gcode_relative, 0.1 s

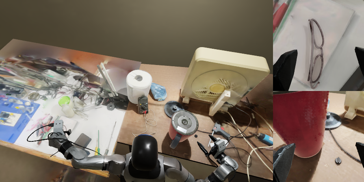R 159 -346 149, 82 50 -27, 50 -86 -6, 82. L 178 520 82, 55 23 -80, 23 -97 -12, 75. Camera -141 33 1043, 57 3 -82, 6 -100 0

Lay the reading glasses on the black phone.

T2 G91 G1 X-0.6 Y2.0 Z-12.4 A-2.1 B-0.7 C2.6 S80.1
